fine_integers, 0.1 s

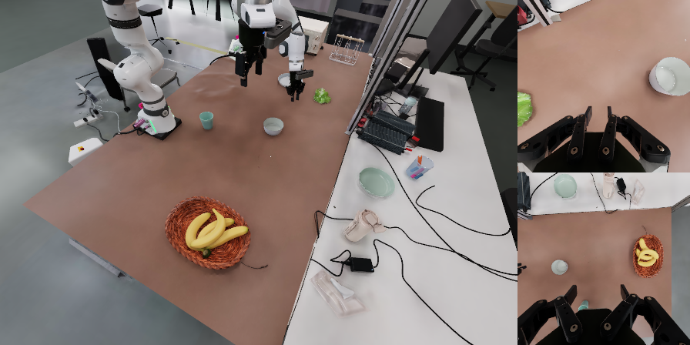R 574 -559 491, 4 -3 -100, -5 -100 3, 89. L 601 18 88, 24 -23 -94, -54 -84 7, 36. Camera 866 -1153 875, -22 55 -80, 90 44 5
57373,-55897,49148,31064,-759,601,8920,60090,1811,8789,28304,-8177,4504,3635

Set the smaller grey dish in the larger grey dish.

57373,-55893,49149,31064,-757,601,8920,58581,-3682,9073,28272,-6683,5459,3568
